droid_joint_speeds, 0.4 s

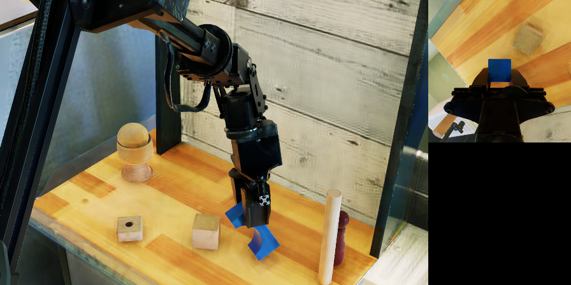R joints 16 37 -1 -15 64 57, 358 57 58, -10 -30 -95, 53 79 -30, 29. Camera -85 -266 508, 63 54 -55, 65 -76 0

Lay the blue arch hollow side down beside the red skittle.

[0.18, 0.08, -0.02, -0.54, 0.03, 0.90, 1.00]
